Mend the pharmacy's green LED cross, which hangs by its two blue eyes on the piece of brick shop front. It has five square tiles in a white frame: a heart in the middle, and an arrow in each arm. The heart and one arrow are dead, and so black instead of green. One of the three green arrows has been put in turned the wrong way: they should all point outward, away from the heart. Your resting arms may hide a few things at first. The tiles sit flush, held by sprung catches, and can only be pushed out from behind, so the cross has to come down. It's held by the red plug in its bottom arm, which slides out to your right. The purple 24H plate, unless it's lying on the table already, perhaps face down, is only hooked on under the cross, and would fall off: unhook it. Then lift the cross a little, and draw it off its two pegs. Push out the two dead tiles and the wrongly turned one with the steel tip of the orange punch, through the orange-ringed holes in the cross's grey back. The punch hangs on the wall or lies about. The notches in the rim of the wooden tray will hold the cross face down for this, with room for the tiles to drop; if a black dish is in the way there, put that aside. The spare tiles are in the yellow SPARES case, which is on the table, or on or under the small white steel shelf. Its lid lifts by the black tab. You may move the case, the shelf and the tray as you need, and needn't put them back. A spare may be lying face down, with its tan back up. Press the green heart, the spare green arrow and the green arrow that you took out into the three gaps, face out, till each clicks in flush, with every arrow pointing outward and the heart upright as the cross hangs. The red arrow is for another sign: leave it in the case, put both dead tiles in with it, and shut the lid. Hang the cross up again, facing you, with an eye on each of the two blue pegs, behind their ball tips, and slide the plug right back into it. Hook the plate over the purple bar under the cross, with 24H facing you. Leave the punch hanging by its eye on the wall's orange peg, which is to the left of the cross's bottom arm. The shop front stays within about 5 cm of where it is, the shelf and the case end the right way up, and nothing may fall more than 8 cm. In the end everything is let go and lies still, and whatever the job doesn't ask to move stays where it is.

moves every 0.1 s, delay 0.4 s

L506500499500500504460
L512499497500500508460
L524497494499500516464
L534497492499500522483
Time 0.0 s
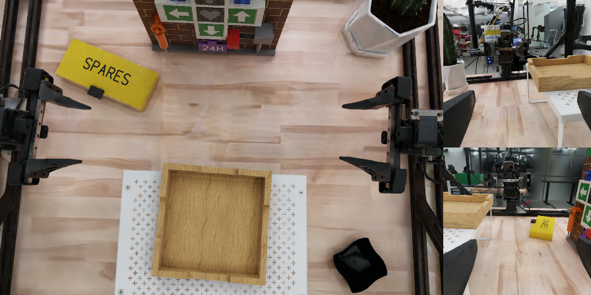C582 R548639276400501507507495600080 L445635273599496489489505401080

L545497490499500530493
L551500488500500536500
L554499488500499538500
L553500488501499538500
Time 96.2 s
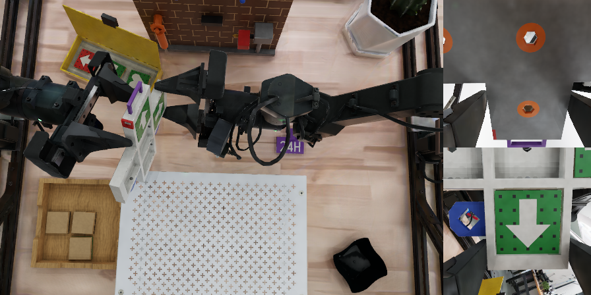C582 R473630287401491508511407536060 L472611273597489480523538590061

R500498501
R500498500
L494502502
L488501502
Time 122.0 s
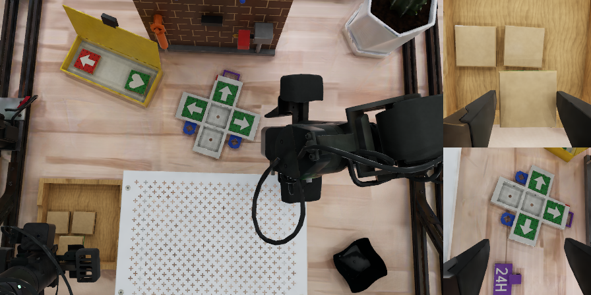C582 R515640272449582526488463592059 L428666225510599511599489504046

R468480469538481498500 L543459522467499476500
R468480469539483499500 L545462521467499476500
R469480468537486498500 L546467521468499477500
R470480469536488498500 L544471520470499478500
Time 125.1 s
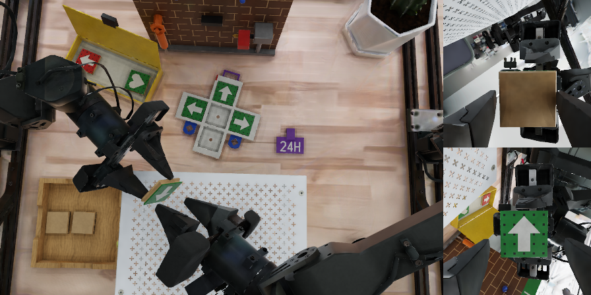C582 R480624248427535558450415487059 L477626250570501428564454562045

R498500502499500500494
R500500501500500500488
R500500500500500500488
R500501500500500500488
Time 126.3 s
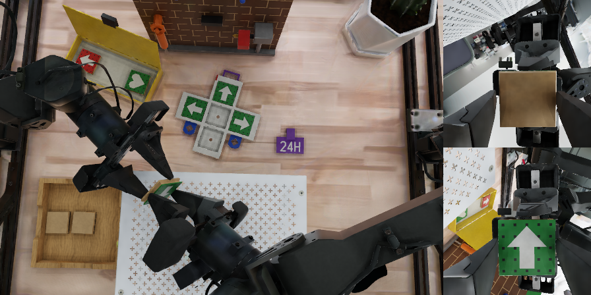C582 R477625250426535558450414488045 L477626250570501428564454562045

hold
L500500500500500500514
L500500500500500500514
L500499500500500499510
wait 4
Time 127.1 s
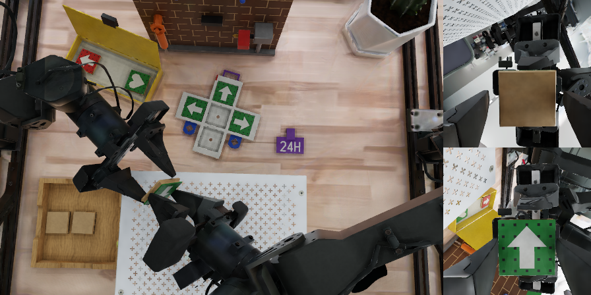C582 R477626250426535558450414488045 L477625250570501428564454562058

L496501505
L491500510
L481501519500499501500
L473500526500498501500
R501502504497499496500 L467498535499483505500
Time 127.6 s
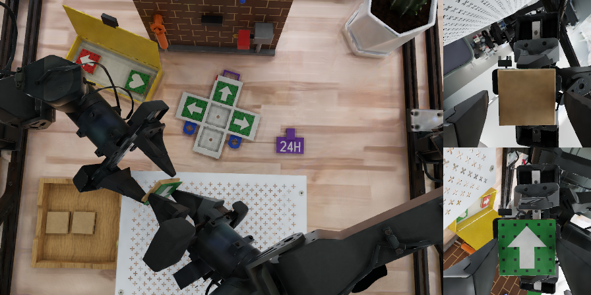C582 R477626250426535558450415488045 L477626251570501429563454562058

R501503509493499493500 L463495538499469509500
R503512522483498485500 L462495541500461512500
R506519532476496479500 L461494543501461512500
R510530541471495474500 L463492541503464511500
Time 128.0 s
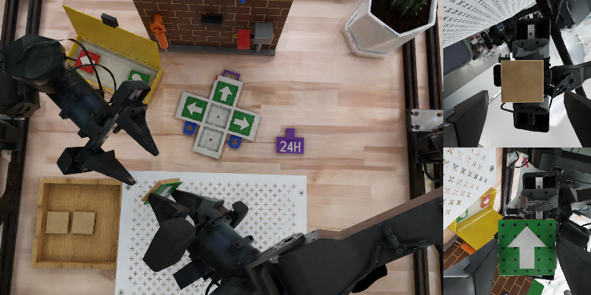C582 R477626251427537557448415489045 L467624261575501434559454567058

R511538543471495472500 L465491538504467510500
R514549539471495472500 L475494526503477508500
R515555535471495473500 L484496517502485505500
R516562527473496475500 L493498508501493502500
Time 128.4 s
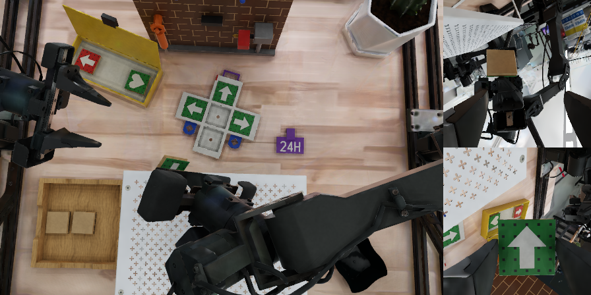C582 R480633263439570539428431511045 L453622278597518482524460589058

R516564519475496476500 L498499503
R513560510480497481500
R511553503483497485500
R508536500490498490500
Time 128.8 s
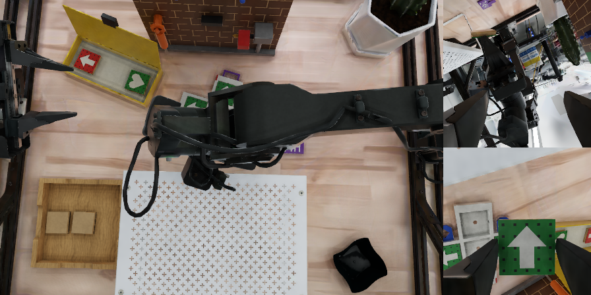C582 R487654278469595501409471528045 L445620286597525507505457590058

R505524500494499494500
R501510500497500498500
R500503500
hold
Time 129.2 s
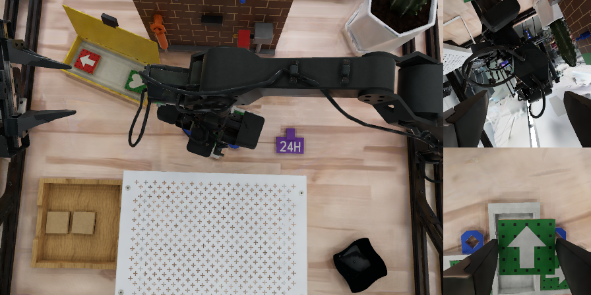C582 R492675280491597477404498529045 L445620286597524507505457590058

hold
hold
hold
hold
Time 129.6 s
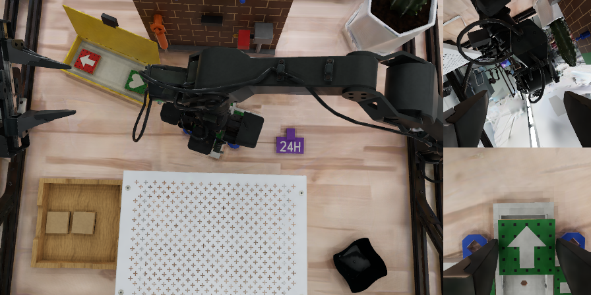C582 R492678280493597475404500529045 L445619286597524507505457590058

R500504499498499499500
R500508499497499499500
R500511499
R500511500498500499500
R500509500
R499506500
R500503500501500500514
R500502500500500500509
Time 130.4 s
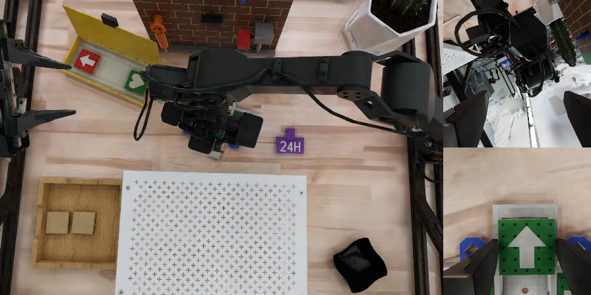C582 R492681280494596472404502528045 L445619286597524507505457590058

R501501500500500500506
hold
hold
hold
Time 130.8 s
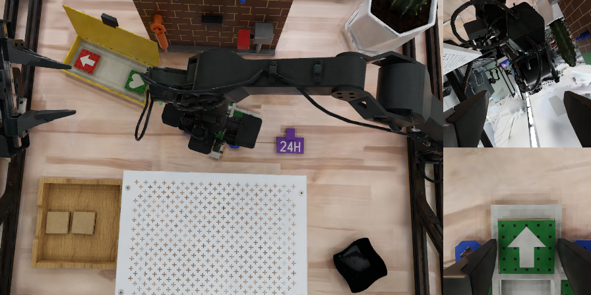C582 R492683279494596471404503528055 L445620286597524507505457590058

R500498500
R499495499
R499493499
R500493500
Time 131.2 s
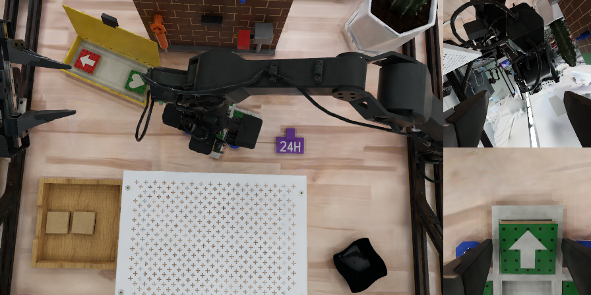C582 R492683279494595471404503528055 L445620286597524507505457590058

R500496500500501500494
R500499500500500500494
R500499500500500500488
R500500500500500500488
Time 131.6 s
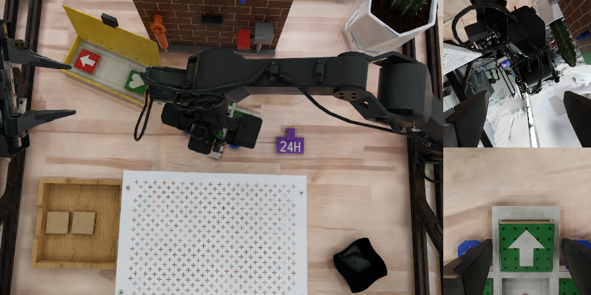C582 R492680279494596471404503528055 L445620286597524507505457590058

R500500500500500500488
R500500500500500500488
R500500500500500500490
R499500500500500501494
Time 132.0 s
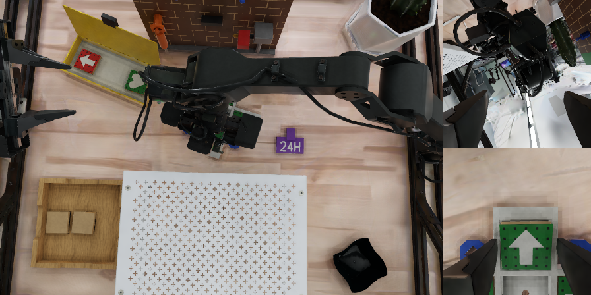C582 R492680279494596471404503528041 L445620286597524507505457590058

hold
hold
hold
hold
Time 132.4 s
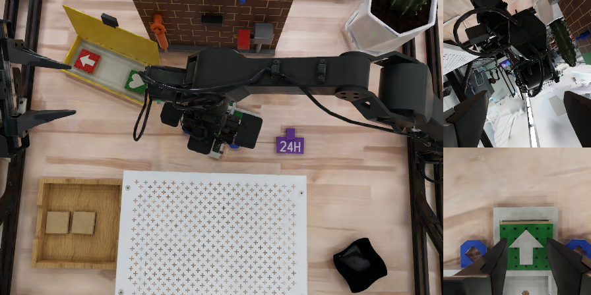C582 R492680279494596471404502528028 L445620286597524507505457590058

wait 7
R500502500
R500503501
R500504500
R500505500
R500506500
R501506500
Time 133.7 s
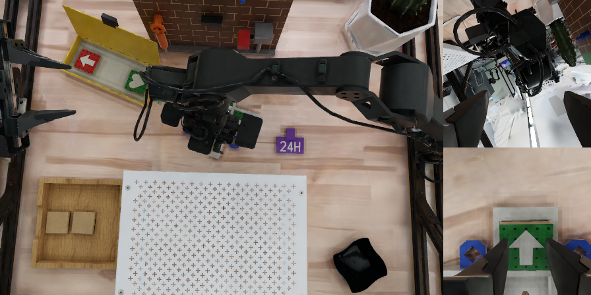C582 R492680279493596471404502528028 L445620286597524507505457590058

R500505499
R500505500
R499505500
R500506500
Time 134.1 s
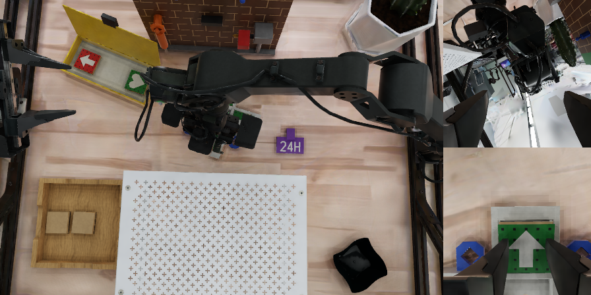C582 R492682279493595471404502528028 L445620286597524507505457590058

R501503500
hold
hold
R500502500
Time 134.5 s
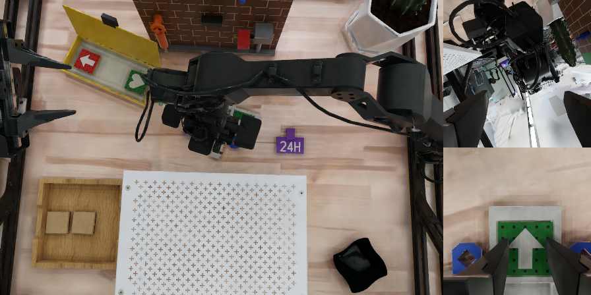C582 R492683279493595471404502528028 L445620286597524507505457590058

R500502499
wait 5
R501494500 L500502501504501502495
R501488500 L500503502509503504494
R501471499 L501508505521505508500
R501457497501499502500 L502511505530508511500
R504444489503496507500 L502514507536511513500
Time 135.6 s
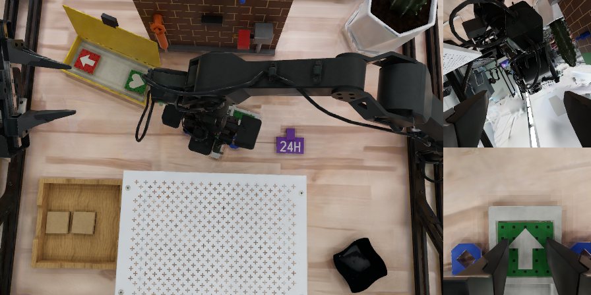C582 R492683279493595471404502528028 L445620286597525507505456590057

R509438483505494510500 L502515507537513514500
R520440477506493514500 L502515508537514515500
R529444474506492515500 L503514507536515515500
R540456473506492516500 L502515508535517515500
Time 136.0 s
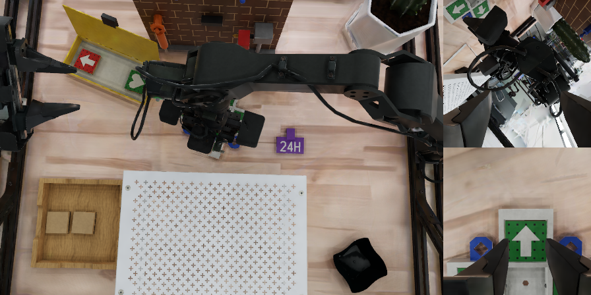C582 R493669278491596472404499527028 L446624288593535508521428566053

R547462471505492518500 L502515507535519516500
R549473476504493516500 L502516508534520516500
R545478481503494515500 L503516507533522516500
R532486489502496510500 L502516508531523516500
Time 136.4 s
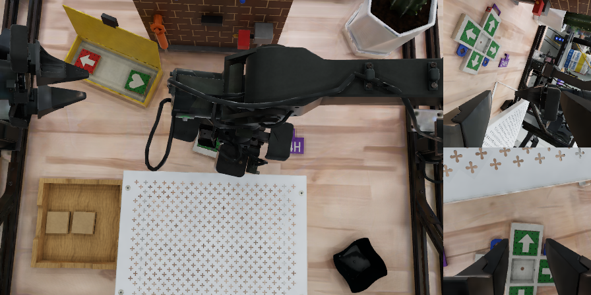C582 R503646267475594479404478515028 L446631291587549510547413517053

R521492493501497506500 L502515507531525517500
R509495498501499503500 L502516508529526517500
R502497499 L503515508529527516500
R500499500 L502516508527528516500
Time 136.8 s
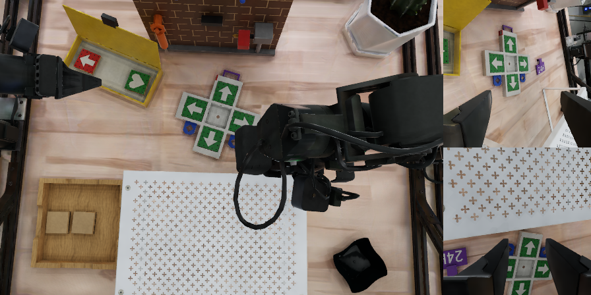C582 R520637258459589480409458504028 L447638294577563510562431463053

L502515507526529516500
L502515508524531516500
L503515507523532516500
R499498500 L502515508521533516500
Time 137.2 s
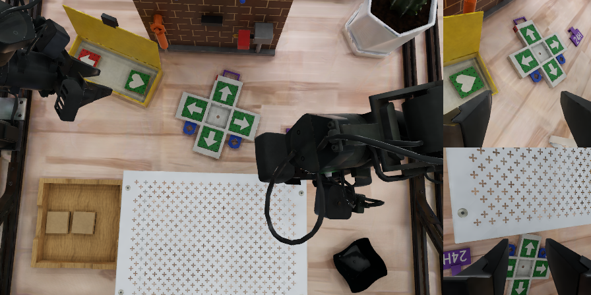C582 R522636258457588481410456502028 L448645298565576510551468420053

L502515507520534516500
L502515508518535516500
L503516507517536516500
L502516507515536515500
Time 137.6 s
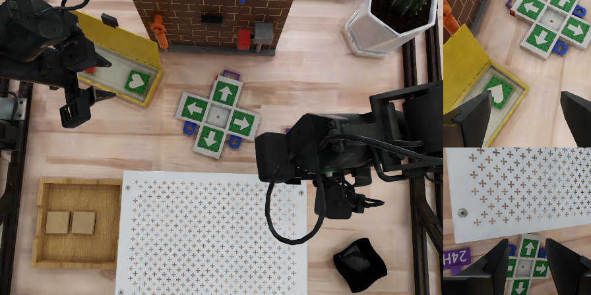C582 R522635258456588481410456503028 L448652301551585510513503401053

L502516507514537515500
L502516507512538514500
L502515508511539514500
L502515508508540514500
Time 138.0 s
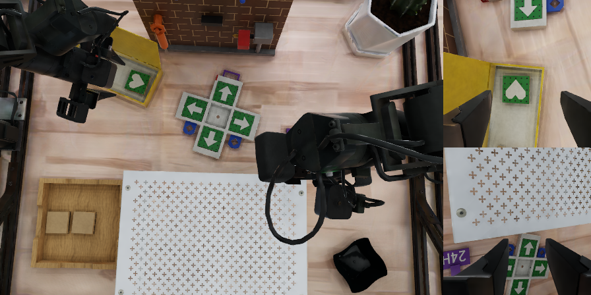C582 R522635258456588481410456503028 L449658304537593508460523411053

L502515508507540514500
L502516508505540513500
L502515508504540512500
L502514507502538511500
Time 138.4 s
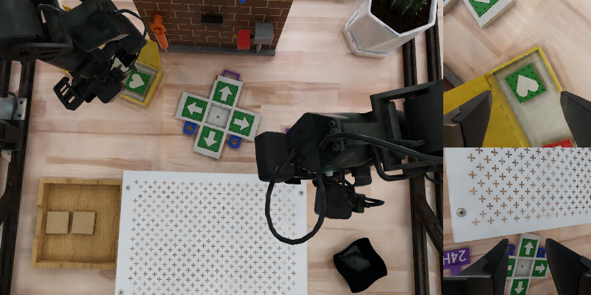C582 R522635258456588481410456503028 L450664307522597505417521449053

L502513507502537511500
L502510505500527508500
L501506503500517505500
L501502502500507502500
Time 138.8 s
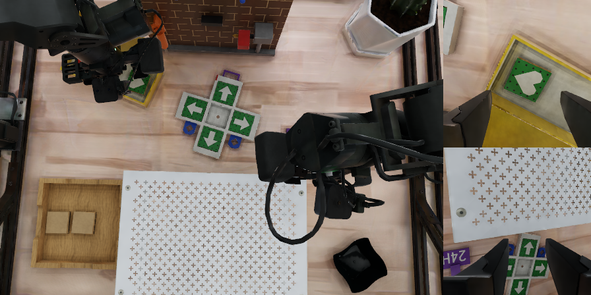C582 R522635258456588481410456503028 L451670310507600501400507502053

hold
hold
hold
hold
